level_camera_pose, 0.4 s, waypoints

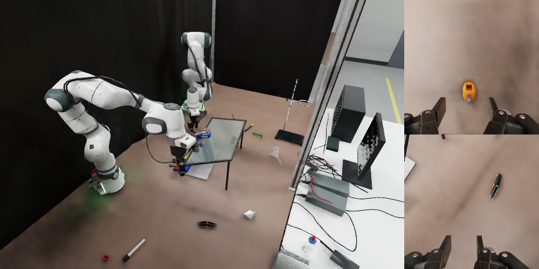R -102 821 806, 6 99 -9, 24 -11 -96, 38. L -64 1080 1533, 0 100 0, -54 0 -84, 62. Camera 1122, 0 60 80, 100 0 0
R474705451506599491524489404038 L484770633500600500446500416062

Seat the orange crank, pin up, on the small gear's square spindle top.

L484777632499600500446500416062
